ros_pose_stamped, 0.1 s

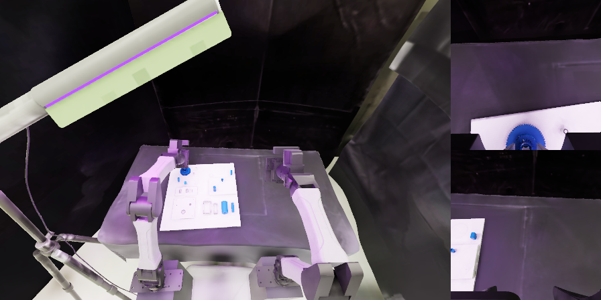R 335 -255 225, 75 -1 -66, -2 -100 -1, 74. L 528 200 62, 65 -7 -76, -10 -100 0, 28. Camera -102 -9 882, 67 -3 -74, -3 -100 1
right_pose: {position: {x: 0.3347, y: -0.2546, z: 0.2248}, orientation: {x: 0.911, y: -0.010, z: 0.413, w: 0.000}}
right_gripper: {position: 0.0736}
left_pose: {position: {x: 0.5275, y: 0.1996, z: 0.0618}, orientation: {x: 0.937, y: -0.045, z: 0.346, w: 0.019}}
left_gripper: {position: 0.0276}

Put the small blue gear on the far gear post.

right_pose: {position: {x: 0.3347, y: -0.2546, z: 0.2247}, orientation: {x: 0.911, y: -0.010, z: 0.413, w: 0.000}}
left_pose: {position: {x: 0.5265, y: 0.1996, z: 0.0564}, orientation: {x: 0.938, y: -0.046, z: 0.343, w: 0.018}}
left_gripper: {position: 0.0275}
